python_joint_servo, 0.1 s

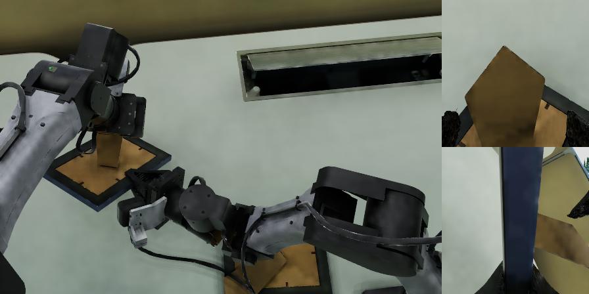R joints 66 123 56 57 15 -57, 268 172 109, 64 75 -16, 47 -21 86, 13. L joints -22 95 82 -58 -9 -11, 358 194 164, 36 2 -93, -17 -98 -9, 80. Camera -44 51 855, 43 -5 -90, -12 -99 0
right.servo_j([1.153, 2.149, 0.982, 1.001, 0.270, -0.999])
right.gripper.move(0.013)
left.servo_j([-0.384, 1.659, 1.429, -1.004, -0.155, -0.184])
left.gripper.move(0.080)

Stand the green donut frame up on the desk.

right.servo_j([1.153, 2.143, 0.980, 1.018, 0.270, -1.000])
right.gripper.move(0.000)
left.servo_j([-0.415, 1.602, 1.537, -1.199, -0.157, -0.213])
